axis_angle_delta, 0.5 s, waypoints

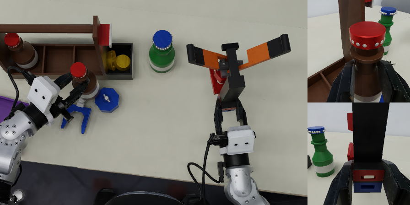R 315 -122 122, 98 22 2, 22 -98 0, 30. L 332 181 121, 78 -59 -21, -60 -80 2, 24. Camera 80 3 967, 25 3 -97, 11 -99 0

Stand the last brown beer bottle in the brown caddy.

right position: 0.1 0.0 0.0; rotation: -0.73 0.66 0.16 0.3; gripper: 0.0
left position: 0.3 0.3 0.5; rotation: -0.16 -0.68 0.71 1.2; gripper: 0.0
